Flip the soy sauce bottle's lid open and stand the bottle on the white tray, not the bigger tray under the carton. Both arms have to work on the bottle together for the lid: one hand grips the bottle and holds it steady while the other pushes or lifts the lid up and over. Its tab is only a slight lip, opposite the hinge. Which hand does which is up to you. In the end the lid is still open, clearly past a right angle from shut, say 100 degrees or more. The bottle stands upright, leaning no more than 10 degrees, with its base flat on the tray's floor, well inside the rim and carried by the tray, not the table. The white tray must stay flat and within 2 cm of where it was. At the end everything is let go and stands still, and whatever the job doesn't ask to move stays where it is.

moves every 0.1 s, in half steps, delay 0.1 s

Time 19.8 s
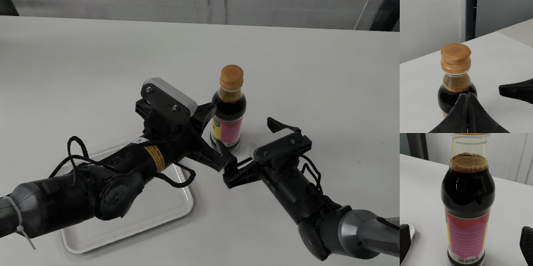C558 R519646340457526587589498545100 L504622337561530574577501436000

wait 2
R495510514 L504500506
R488518529 L507502510
R480530552 L516504521
R477538564 L520506529
R475534566 L520506531
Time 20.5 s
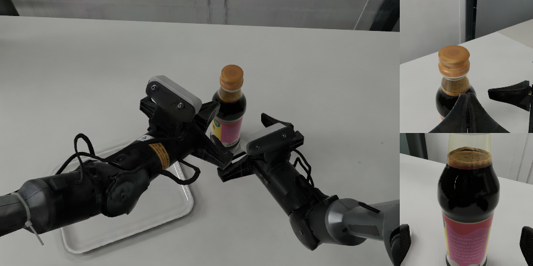C558 R516650347457526587589499545100 L507622340561529574577501436000

R478526562 L518508529
R483514547 L512508523
R490510533 L507506518
R497510516496500496460 L501504510
R502508506496500496460 L498504504
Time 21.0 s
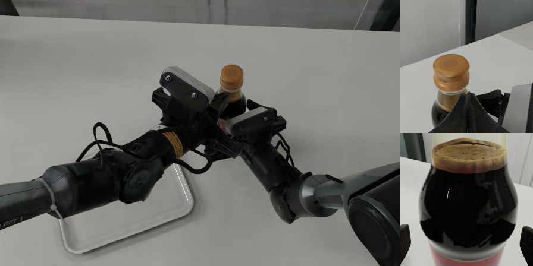C558 R512653357457524587590499545086 L511623344561528574577501436000

R504508502496500496460 L498506502
R506506502498500498460 L498506502
R504506500498500498460 L496506502
R504506500498500498460 L496504500
R504506500498500498460
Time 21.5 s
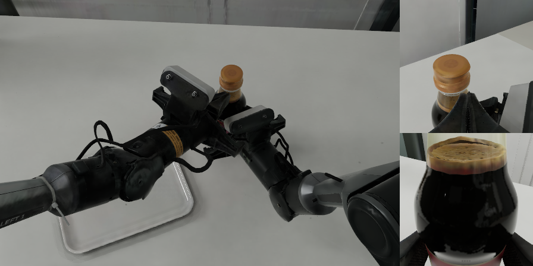C558 R512653357457525587590499544062 L510623344561529574577501436000

R504506500
R504506500
R504506500
R502506500
R502506500
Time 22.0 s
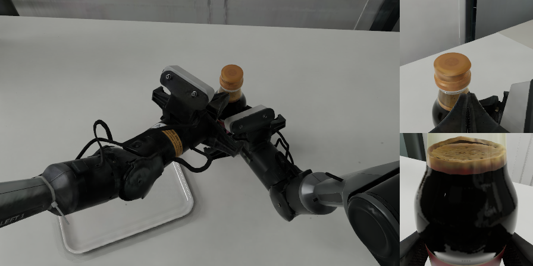C558 R512653357457525587589499545062 L510623344561530573577501436000

R502504500
R502504500
R502504500
R502504500
R502504500
R502504500 L503498514
R502504500 L508498529
R502504498 L510498531
R502504500 L514500529
R502504498 L511492517
R502504498 L509482509
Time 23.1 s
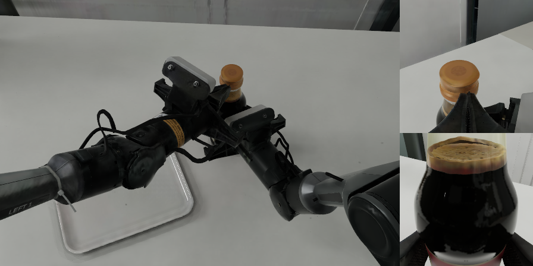C558 R512653357457525587589499545062 L511623348561530573577501436000

L507474508
L505464510
L505458516
L505452520
R498502498 L504456528504498496500
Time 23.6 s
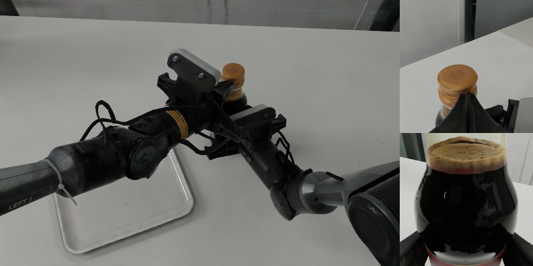C558 R513653358458525587590501544062 L513620349561533572576501435000

R498502496 L504462534504498496500
R496502496 L503474548
R496504496 L504490560
R498502496 L507506564
L511510563
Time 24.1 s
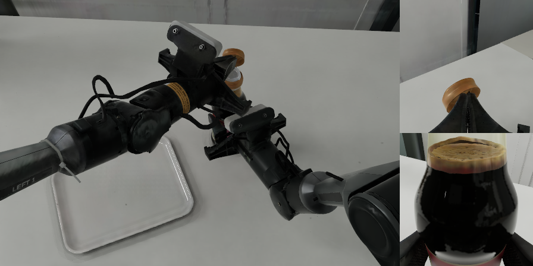C558 R512653357457525587590498544062 L513615358561530573577500436000

L509504537
L505500516
L499498486
L496498468
L473498438
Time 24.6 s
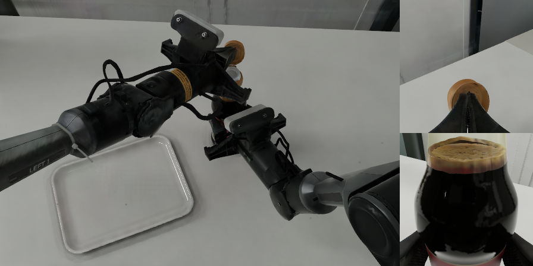C558 R512653357457525587590498544062 L513617362560532573577501436000

L458492413
L452486415
L455482429506500496500
L473482460506500496500
L489486481
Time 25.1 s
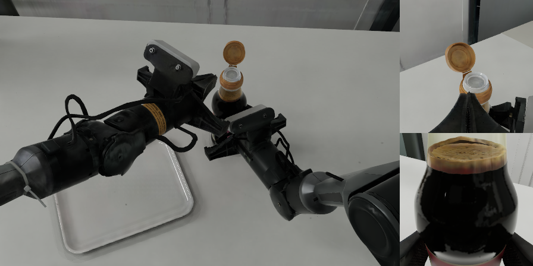C558 R512653357457525587590498544062 L503617347561532573577501436000

L499488492
L504488496
L504488496
L504488496
L502490498
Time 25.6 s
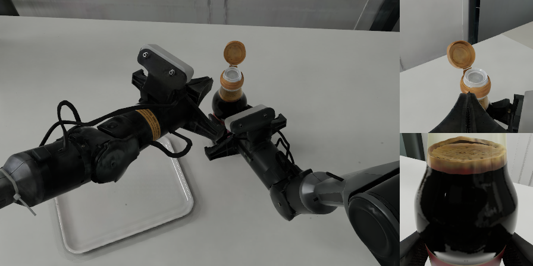C558 R512653357457525587590499544062 L503616346561531573577501436000

L502496498
L500500500
hold
hold
hold
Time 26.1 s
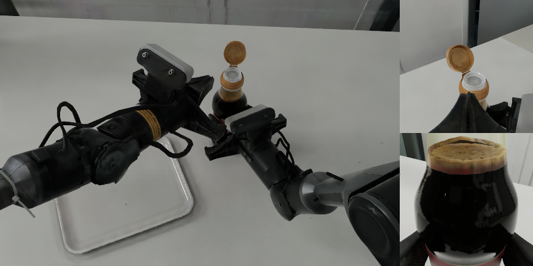C558 R512653357457525587590499544062 L503615346561530573577501436000

L481494489
L464490476500498500500
R500480500 L419476462502494498500
R500460500502500500490 L384468452504490498500
R498414500506500502490 L356470444504486498500
R494372502512500505490 L347478439504484500500
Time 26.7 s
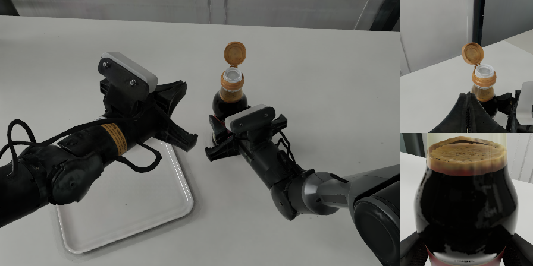C558 R513653356458531586590499544062 L487609337558526577580500440000

R461346493517492507490 L349496431504480502500
R425318485525484512490 L348508427506478502500
R386320476533474520490 L354530422506476504500
R360332472540468525490 L358544418504474504500
R351352467540466527490 L378558427504474504500
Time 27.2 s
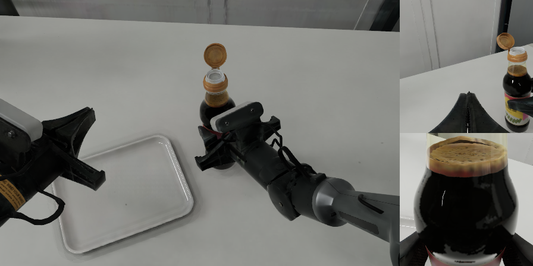C558 R502647345451542576584499555062 L455609321546519587588503453000

R349364463536466527490 L397564435504476506500
R347368461534468528490 L426554453502480504500
R345372461532468530490 L447548466500484504500
R347382461530470530490 L471530482498492504500
R349390461530472532490 L487518493496496502500
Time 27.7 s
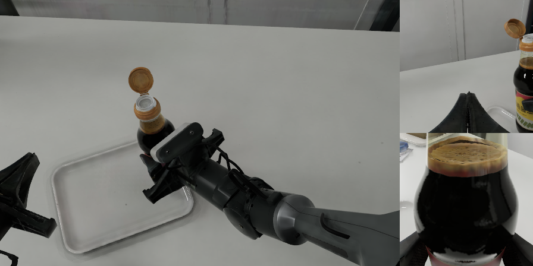C558 R475646331433542562568499574062 L439617311533515593594506465000

R374412475529478534490 L496512498
R399430487529484534490 L498508500
R430428507527492536490 L498508500
R447418520527498538490 L498508500
R461418521523500534490 L498506500
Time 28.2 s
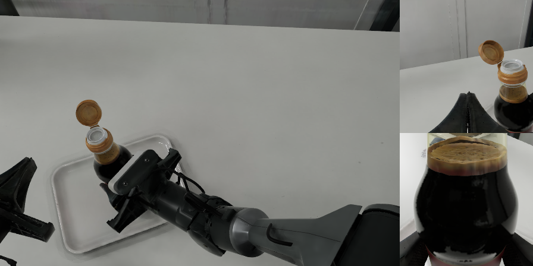C558 R461652324425538555558498581062 L439618311533516593594506466000

R469418520520500531490 L498504500
R473418520518500527490
R475418518518500525490
R473418518518500525490
R473418518518500525490
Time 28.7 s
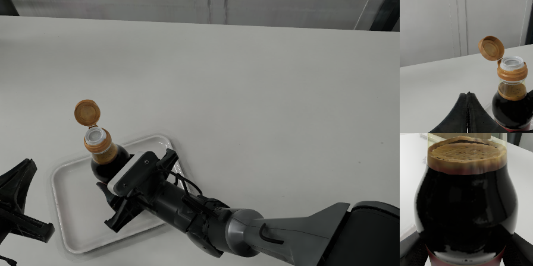C558 R460652324424535555558498581062 L439619311533517593594506466000

R477422516516500523490
R481424513516500523490
R485430513516500521490
R489440509513500517490
R494458506509502511490
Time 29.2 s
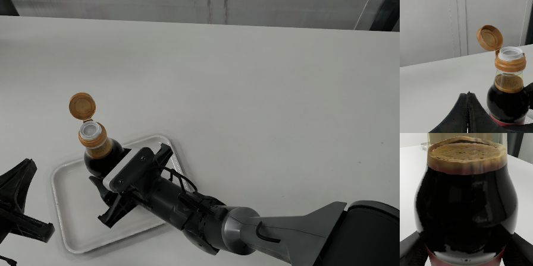C558 R457646326422527556558498581062 L439619311533517593594506466000

R498476502504502506490
R500492500
hold
R502504500
hold
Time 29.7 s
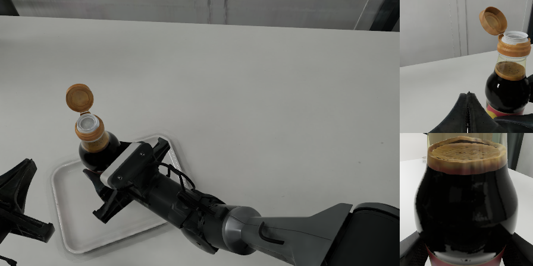C558 R456643326421523557559499581062 L439619311533517593594506466000

R502518500498500496490
R502534500496500494490
R502546500496500494490
R500556500
R502552500
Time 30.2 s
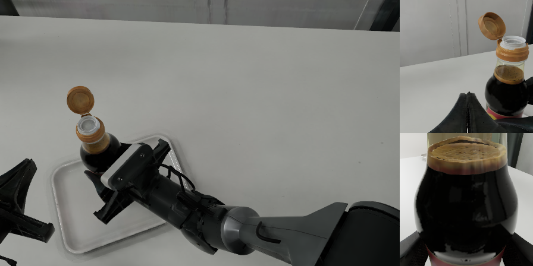C558 R456646326422525557559499581062 L439619311533517593594506466000

R502544498
R502532498
R504528498
R504524498500500498539
R504522498498500498539
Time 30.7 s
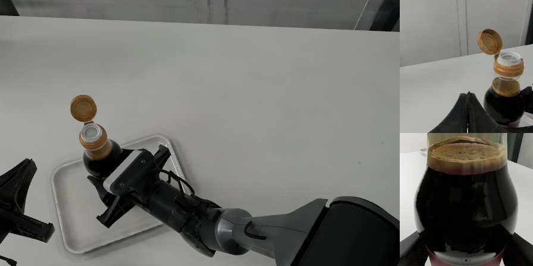C558 R456650326422524557559499581065 L439619311533517593594506466000

R508522495498500498533
R515556489489500487513
R542570469485500481500
R567568453482500477500
R591552433482500477500
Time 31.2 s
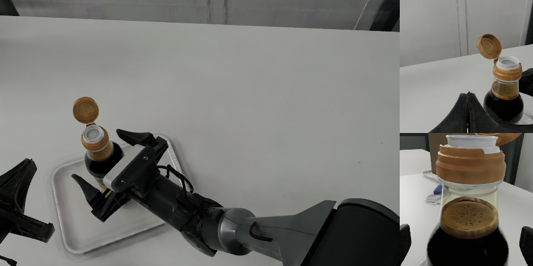C558 R458640325420513558559498581099 L439619311533517593594506466000

R603540424482500477500
R590544435482500479500
R573552449484500479500
R548566467482500477500
R531576480482500477500
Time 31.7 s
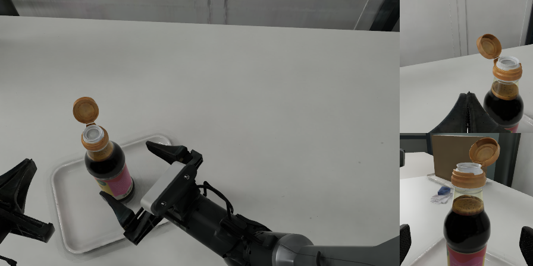C558 R471632316420512558559498581099 L439619311533517593594506466000

R521584486482500477500
R519588489480500475500
R519588489480500475500
R519588489480500475500
R515578491484500477500
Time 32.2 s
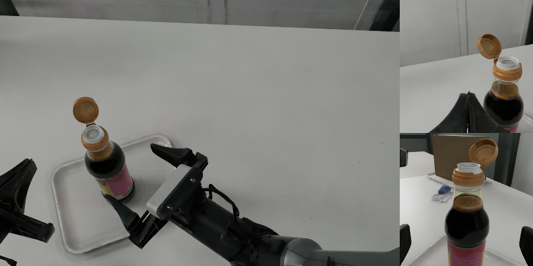C558 R473635314420515558559498581099 L439619311533517593594506466000

R512558493489500483500
R506534498493500490500
R502514500
hold
hold
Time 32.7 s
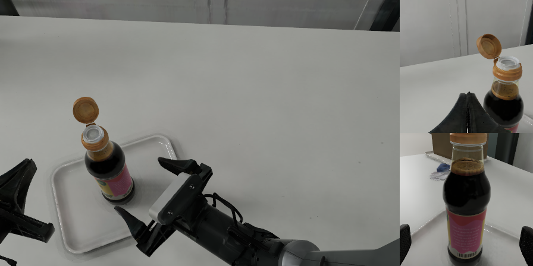C558 R474642313422524557559498581099 L439619311533517593594506466000

hold
hold
hold
hold
hold
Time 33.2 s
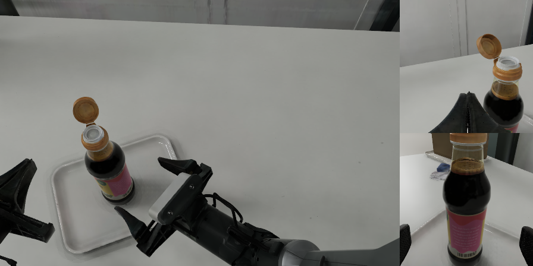C558 R474642313422524557559498581099 L439619311533517593594506466000

hold
hold
hold
hold
hold
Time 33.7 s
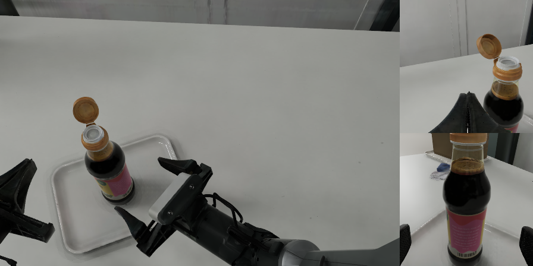C558 R474642313422524557559498581099 L439619311533517593594506466000

hold
hold
hold
hold
hold
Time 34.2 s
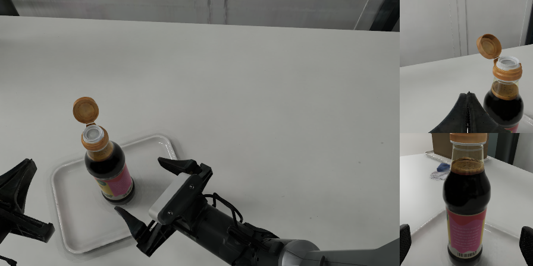C558 R474642313422524557559498581099 L439619311533517593594506466000

done
